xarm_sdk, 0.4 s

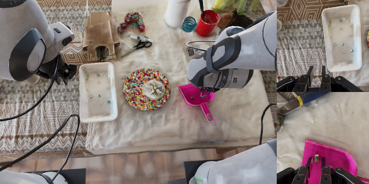R 384 -321 26, 0 0 -100, -92 -39 0, 21. L 346 221 206, 0 1 -100, -5 -100 -1, 21. Camera -3 -2 863, 41 -5 -91, -6 -100 2
right.set_servo_cartesian([384.0, -321.1, 25.9, 179.9, 0.1, -67.2])
right.set_gripper_position(206)
left.set_servo_cartesian([345.6, 221.0, 205.9, -179.7, 0.1, -3.1])
left.set_gripper_position(200)

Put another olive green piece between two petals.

right.set_servo_cartesian([384.7, -321.8, 17.7, 179.9, 0.0, -67.1])
right.set_gripper_position(203)
left.set_servo_cartesian([345.5, 220.9, 205.9, -179.7, 0.1, -3.2])
left.set_gripper_position(206)
